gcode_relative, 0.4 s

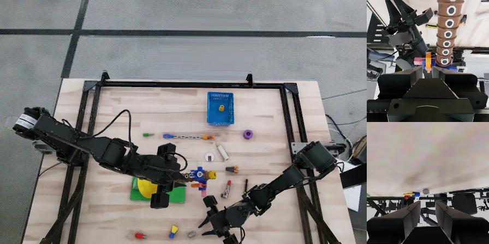R -259 -46 31, -38 78 -50, -90 -43 1, 22. L -134 29 248, -11 -77 -63, 99 -9 -7, 15. Camera -296 25 1045, 42 0 -91, 1 -100 0

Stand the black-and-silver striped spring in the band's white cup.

T1 G91 G1 X-9.2 Y14.6 Z-9.7 A0.6 B-0.5 C-0.2 S23.0
T2 G91 G1 X0.0 Y0.0 Z0.0 A0.0 B0.0 C0.0 S14.3
